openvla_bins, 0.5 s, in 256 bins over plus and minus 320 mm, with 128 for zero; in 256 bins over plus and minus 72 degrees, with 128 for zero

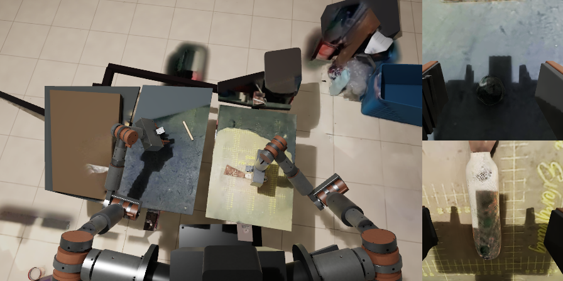R 208 155 1307, 1 33 94, 22 -92 32, 72. L -228 -19 1351, 49 7 87, 40 87 -30, 56. Camera 1346, -1 -32 -95

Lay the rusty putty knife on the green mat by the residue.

125 129 127 128 128 126 247 128 128 128 128 128 128 200
